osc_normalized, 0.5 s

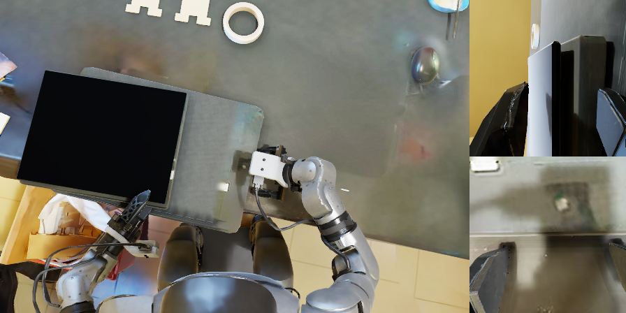R 240 -76 12, 10 55 -83, 98 -19 -2, 79. L 176 165 53, 81 -56 -21, -25 -1 -97, 47. Camera 159 13 868, 13 -4 -99, 1 -100 4

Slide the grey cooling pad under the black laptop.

[-0.001, -0.014, 0.001, -0.003, -0.001, -0.001, -1.00, 0.017, -0.026, 0.024, 0.144, 0.502, -0.026, -0.96]
